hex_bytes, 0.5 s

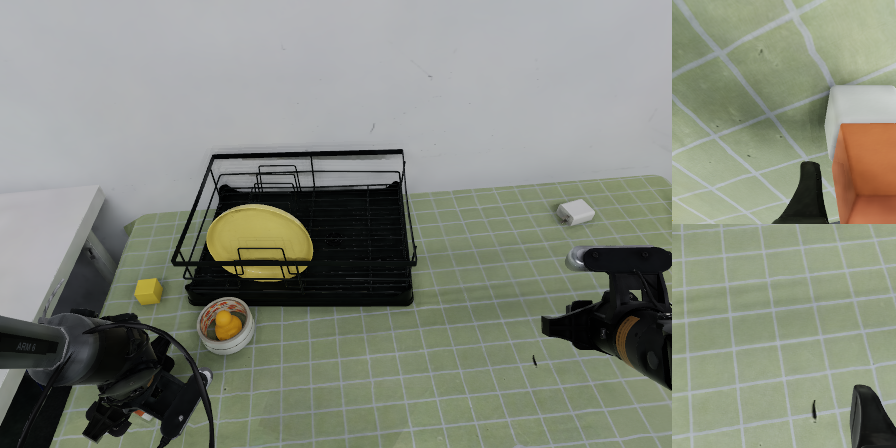R 285 478 275, 7 75 66, 100 -4 -6, 21. L -323 591 229, -39 91 17, -41 -1 -91, 59. Camera 651, -4 73 68, 100 6 0

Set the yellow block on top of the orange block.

800800800800800800CAA69B6AB65C8687D0490671
